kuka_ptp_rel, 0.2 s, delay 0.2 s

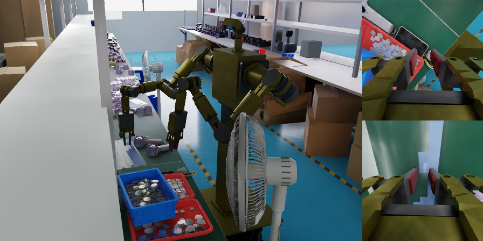R joints -44 93 -128 52 25 -92 -60, 587 -307 16, 1 0 -100, -100 -3 -1, 24. L joints -127 -96 142 -107 -30 122 -8, 436 162 160, 11 -12 -99, -87 -50 -3, 27. Camera 949 1676 891, -32 -88 -34, -94 34 0

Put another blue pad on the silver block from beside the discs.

R: PTP_REL {A1 0.01, A2 0.00, A3 -0.02, A4 -0.07, A5 0.04, A6 0.02, A7 0.05}
R: GRIP(19.0)
L: GRIP(27.4)
